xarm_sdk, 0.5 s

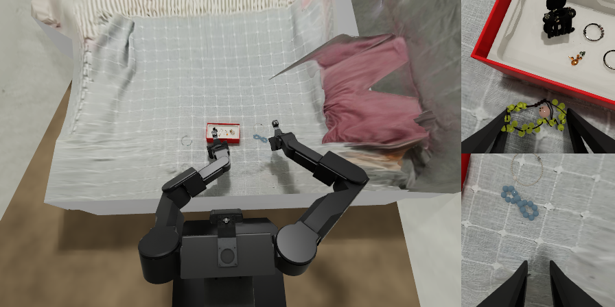R 511 -261 101, 33 9 -94, 26 -97 0, 25. L 538 40 13, 56 15 -82, 26 -97 0, 62. Camera -1 0 1235, 38 -3 -93, -4 -100 1
right.set_servo_cartesian([510.5, -261.5, 100.7, -180.0, -19.9, 14.8])
right.set_gripper_position(209)
left.set_servo_cartesian([537.5, 39.9, 13.5, 179.7, -35.2, 15.3])
left.set_gripper_position(526)

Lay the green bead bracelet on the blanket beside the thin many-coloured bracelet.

right.set_servo_cartesian([510.8, -261.6, 100.9, -179.9, -20.0, 14.7])
right.set_gripper_position(219)
left.set_servo_cartesian([537.4, 44.7, 94.9, 179.4, -34.5, 9.3])
left.set_gripper_position(484)
